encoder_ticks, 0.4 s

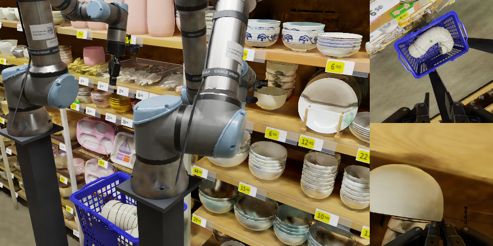R joints -70 -127 -126 45 80 176, 675 -251 97, 88 14 -46, -22 97 -13, 4. L joints -78 -86 -125 -74 92 43, 357 253 110, -24 -3 -97, -50 -85 15, 29. Camera -569 -807 485, 75 55 -38, 59 -80 0
1250,600,618,2566,2961,4051,4,1160,1074,628,1211,3090,2538,29

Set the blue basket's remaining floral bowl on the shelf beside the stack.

1229,575,652,2562,2938,4052,0,1160,1074,628,1211,3090,2538,28
